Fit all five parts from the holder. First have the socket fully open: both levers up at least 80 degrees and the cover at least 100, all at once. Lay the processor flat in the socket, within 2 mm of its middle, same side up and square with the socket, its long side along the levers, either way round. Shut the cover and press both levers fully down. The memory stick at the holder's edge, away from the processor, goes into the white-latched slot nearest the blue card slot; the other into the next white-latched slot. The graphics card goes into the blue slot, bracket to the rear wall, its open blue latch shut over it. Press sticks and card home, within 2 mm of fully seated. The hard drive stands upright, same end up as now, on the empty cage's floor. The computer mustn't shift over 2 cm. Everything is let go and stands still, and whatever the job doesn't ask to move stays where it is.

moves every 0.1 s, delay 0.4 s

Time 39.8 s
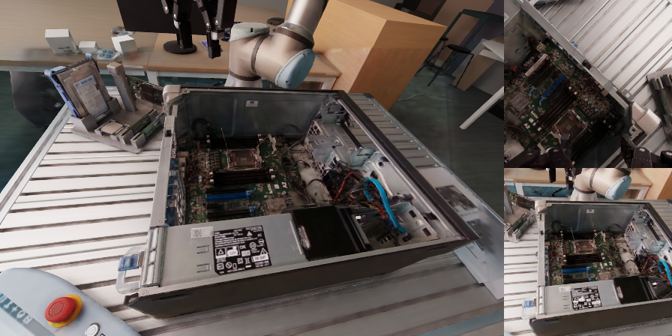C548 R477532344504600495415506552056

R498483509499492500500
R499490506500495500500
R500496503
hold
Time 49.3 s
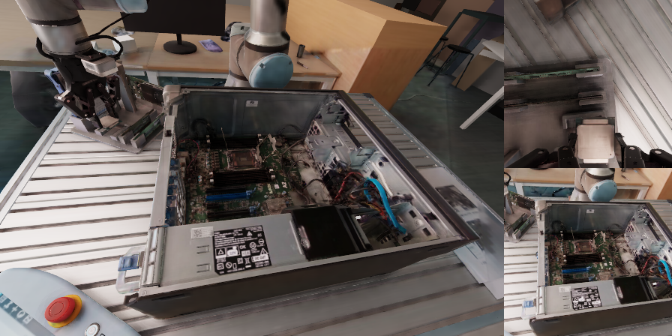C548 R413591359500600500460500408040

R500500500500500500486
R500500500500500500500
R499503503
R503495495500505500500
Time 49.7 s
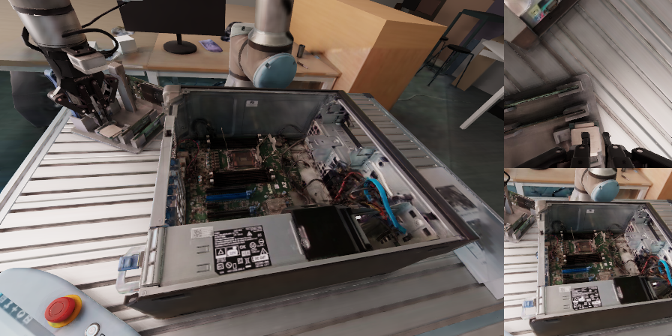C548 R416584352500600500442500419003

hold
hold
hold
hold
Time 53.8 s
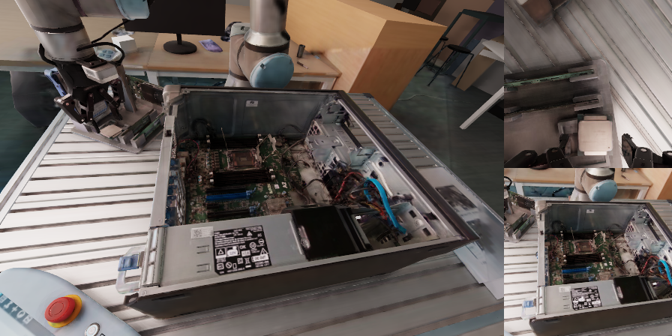C548 R413594359500600500456500410058

R500503500
R500503500
R499504500
R500503500
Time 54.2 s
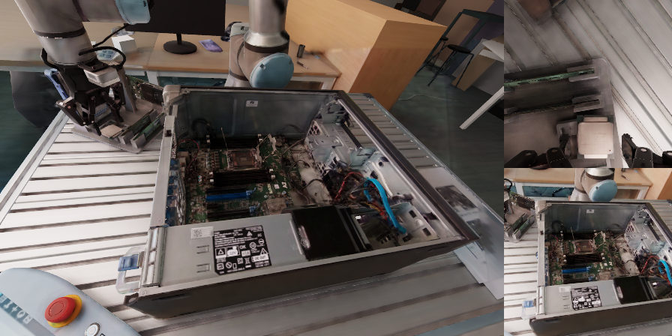C548 R413596359500600500456500410058

R500503500
R500503500
R499503500
R500503500
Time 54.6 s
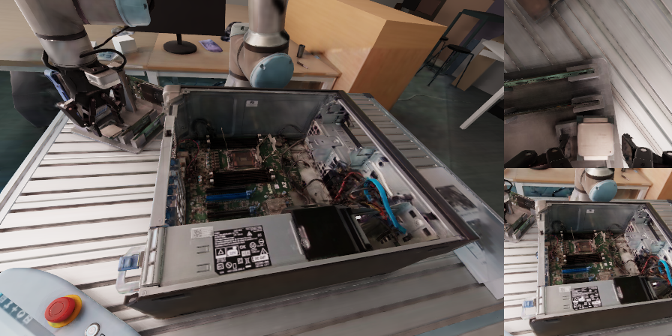C548 R413597359500600500456500410058

R500503500
R500503500
R500503500
R500502500500501500460
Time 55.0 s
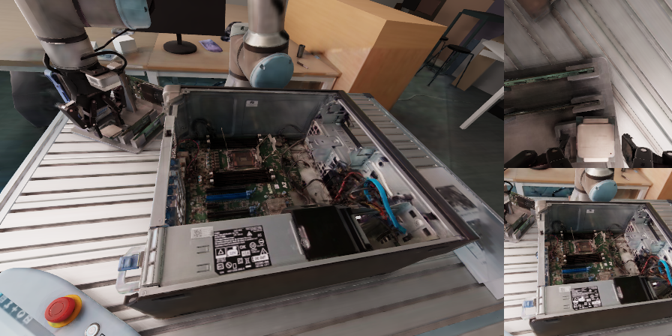C548 R413598359500600500456500410058

R500501500500501500460
R500500500500500500460
R500500500500500500460
R500500500500500500460
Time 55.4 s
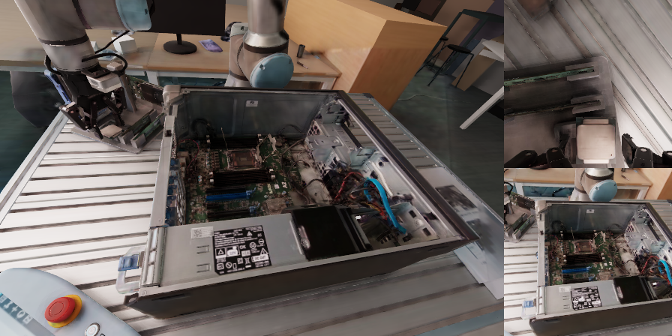C548 R413599359500600500456500410058

R500500500500500500460
hold
hold
hold
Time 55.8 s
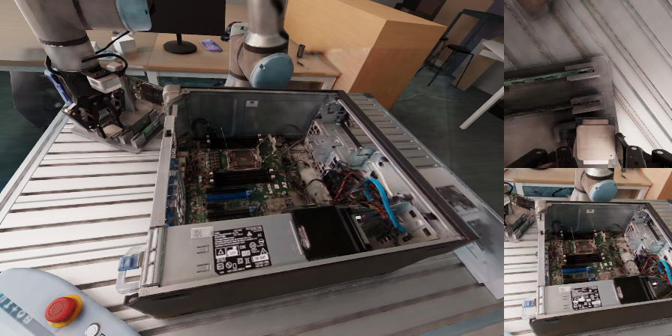C548 R413599359500600500456500410045

hold
hold
hold
hold
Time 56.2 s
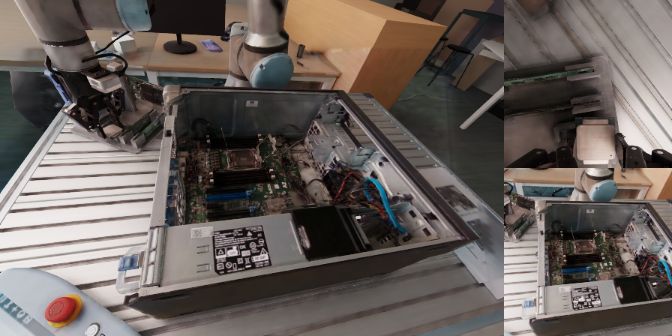C548 R413599359500600500456500410044

hold
R500494500
R500488500
R499483500
R499486499
R499492499
R499497499
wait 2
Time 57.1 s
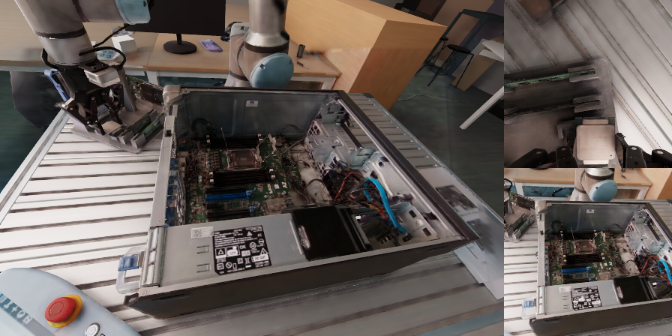C548 R413595359501600500456500410044

hold
R500497498500502500490
R501495495500504500490
R503493492500507500490
R504491489500508500490
R505488487500510500490
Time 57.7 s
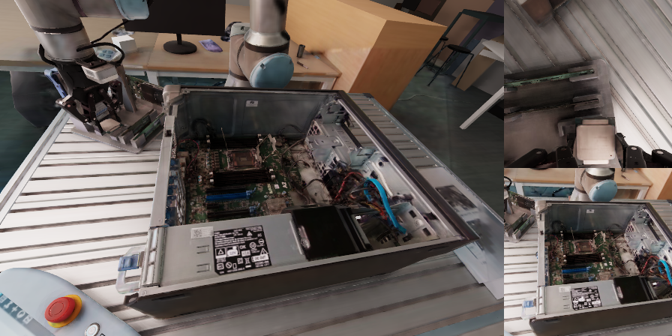C548 R413594359501600500456500410044

R506485484500512500490
R508483482500514500490
R510481481500515500490
R511479480500516500490
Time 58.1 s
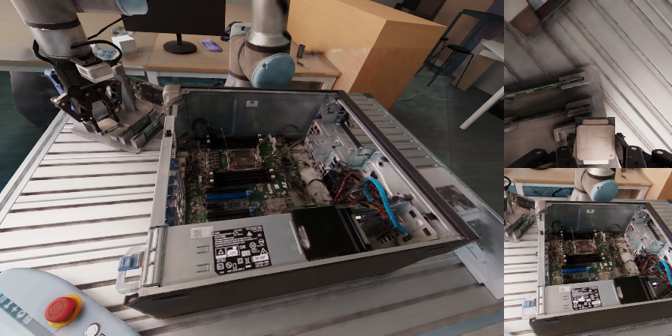C548 R414591356500600500448500414044

R513477478500518500490
R515475477500519500490
R517474477500520500490
R519472477500520500490
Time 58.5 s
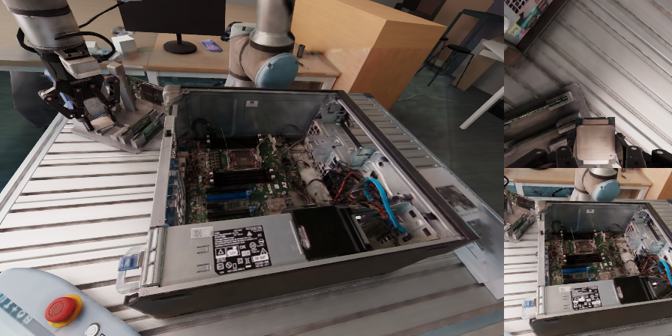C548 R417584348500600500432500426044

R521471476500521500490
R523469477500522500490
R524469478500523500490
R526468479500523500490
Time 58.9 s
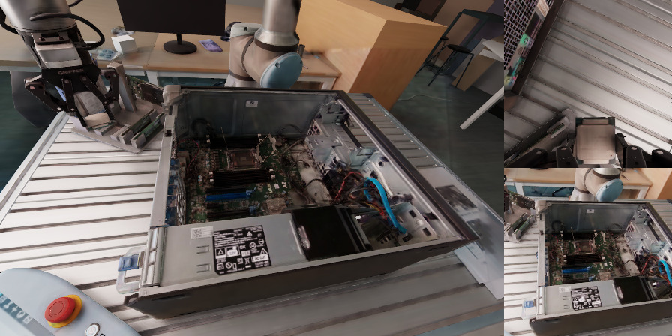C548 R422576341500600500418500443044

R528468480500522500490
R530467481500522500490
R530467483500522500490
R531467485500523500490
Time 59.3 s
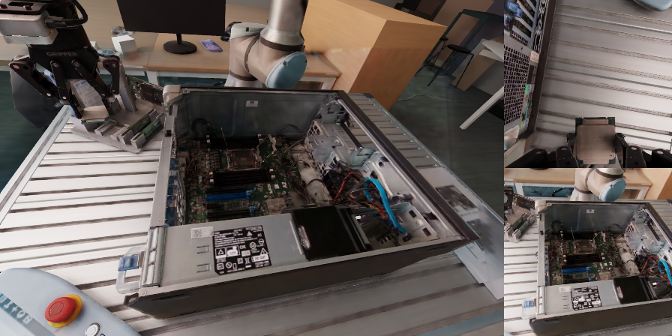C548 R432563332500600500404500472044

R531468487500522500490
R532469489500521500490
R531470490500520500490
R531471493500520500490
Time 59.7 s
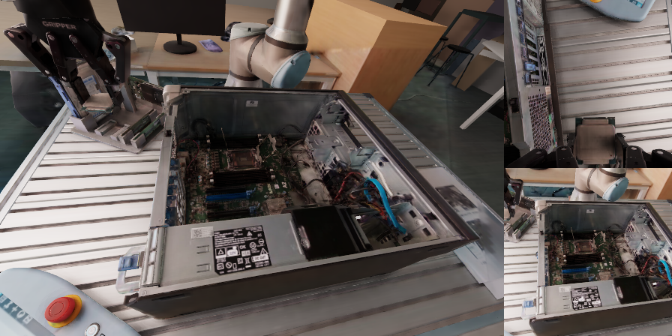C548 R442551325500600500400500500044

R530472494500519500490
R529474496500517500490
R526476497500516500490
R524478499500515500490
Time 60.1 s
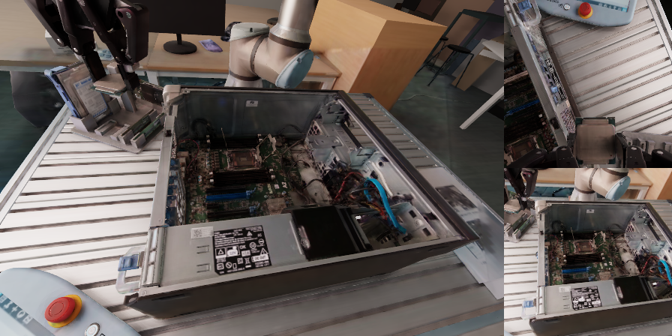C548 R454540321500600500403500526044

R522480499500514500490
R520483500500511500490
R517486500500509500490
R513488501500507500490
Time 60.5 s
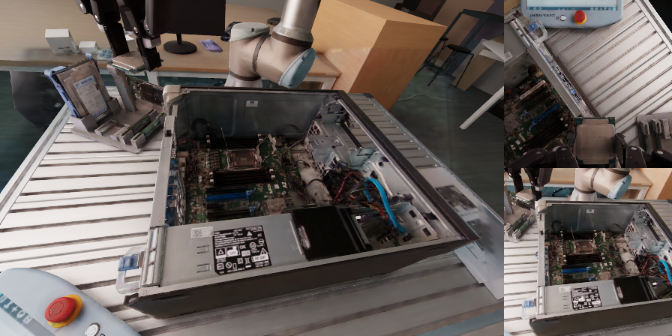C548 R464531320500600500411500546044

R510491500500506500490
R506495501500504500490
R503498500
hold
